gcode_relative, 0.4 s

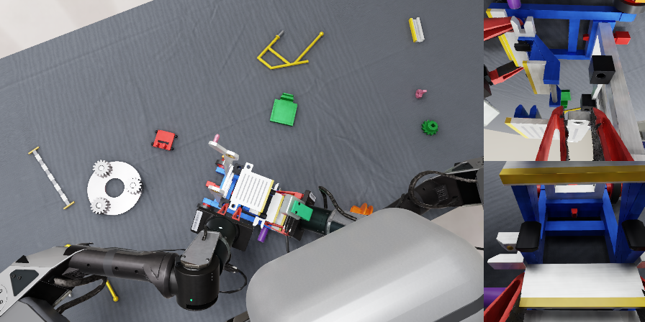R 265 -44 48, 64 59 -49, 67 -74 -1, 72. L 293 54 182, 38 -39 -84, 73 69 1, 16. Camera 217 68 923, 21 -10 -97, -44 -90 0

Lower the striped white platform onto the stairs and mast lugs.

T1 G91 G1 X0.0 Y0.0 Z0.0 A0.0 B0.0 C0.0 S31.2
T2 G91 G1 X2.9 Y2.3 Z-5.0 A0.0 B0.0 C0.0 S0.0
